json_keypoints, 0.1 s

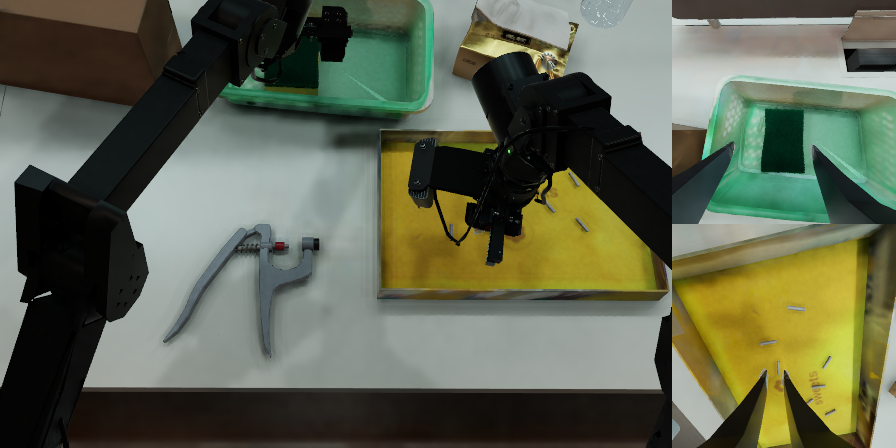R 353 -179 46, 2 8 -100, 98 -21 1, 17. L 574 56 87, 61 -3 -79, -4 -100 1, 84. Camera 3 3 850, 39 -2 -92, 0 -100 2
{"right": {"points": [350.5, -189.1, 165.3, 335.3, -175.2, 45.7, 371.4, -182.9, 45.9]}, "left": {"points": [501.2, 59.0, 182.3, 572.3, 3.5, 87.6, 576.3, 107.5, 86.8]}}

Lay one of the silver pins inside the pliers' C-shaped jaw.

{"right": {"points": [352.3, -189.6, 144.1, 339.6, -176.3, 24.5, 371.1, -182.8, 24.7]}, "left": {"points": [513.2, 51.0, 157.0, 578.8, -5.4, 58.7, 583.7, 98.9, 57.6]}}
